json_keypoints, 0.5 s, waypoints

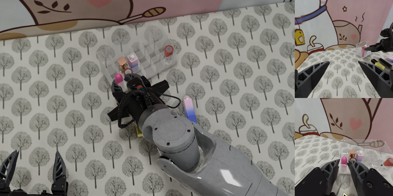R 525 -3 82, 81 35 -47, 39 -92 -1, 26. L 363 194 135, 96 -17 -24, -18 -98 -2, 79. Camera 150 -5 952, 35 -5 -93, -15 -99 0
{"right": {"points": [428.1, -45.3, 138.8, 516.1, 17.8, 82.1, 534.2, -24.4, 81.9]}, "left": {"points": [248.4, 214.0, 163.6, 354.1, 145.0, 133.6, 372.0, 242.2, 135.9]}}

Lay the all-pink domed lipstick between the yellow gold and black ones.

{"right": {"points": [438.3, -41.3, 137.1, 527.5, 19.4, 80.7, 543.4, -17.6, 80.5]}}
